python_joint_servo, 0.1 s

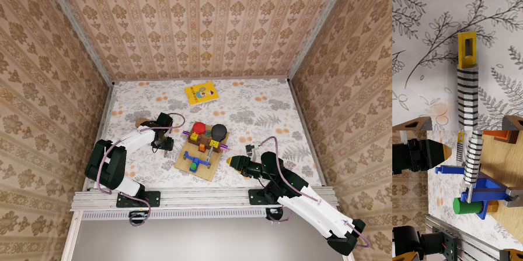R joints 45 11 14 -26 -18 71, 117 -116 154, 40 84 -38, 2 -42 -91, 47. L joints -25 87 49 -42 -3 -14, 254 195 49, 17 -3 -98, -19 -98 0, 40. Camera -169 16 958, 49 2 -87, -1 -100 -3
right.servo_j([0.782, 0.190, 0.241, -0.451, -0.319, 1.235])
right.gripper.move(0.047)
left.servo_j([-0.439, 1.514, 0.858, -0.735, -0.045, -0.246])
left.gripper.move(0.040)

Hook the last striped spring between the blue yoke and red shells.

right.gripper.move(0.048)
left.servo_j([-0.432, 1.563, 0.805, -0.635, -0.034, -0.241])
